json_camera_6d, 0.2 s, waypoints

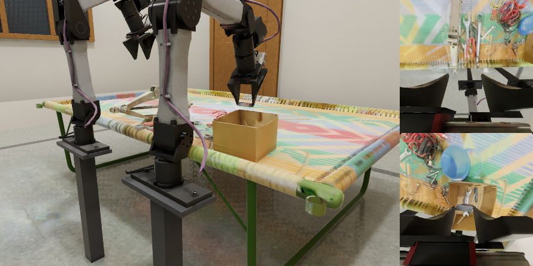R 145 -103 892, 21 76 61, 88 13 -46, 49. L -228 -305 1111, 34 78 52, 68 17 -71, 87. Camera 283, 0 -97 -25
{"right": {"position": [0.145, -0.103, 0.892], "rotation": [0.424, -0.637, 0.644, 0.881, 0.126, -0.455], "gripper": 0.049}, "left": {"position": [-0.228, -0.305, 1.111], "rotation": [0.643, -0.599, 0.477, 0.684, 0.170, -0.709], "gripper": 0.087}}

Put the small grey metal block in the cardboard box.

{"right": {"position": [0.157, -0.030, 0.889], "rotation": [0.441, -0.658, 0.610, 0.865, 0.129, -0.485], "gripper": 0.005}, "left": {"position": [-0.228, -0.305, 1.111], "rotation": [0.643, -0.600, 0.476, 0.684, 0.171, -0.709], "gripper": 0.087}}
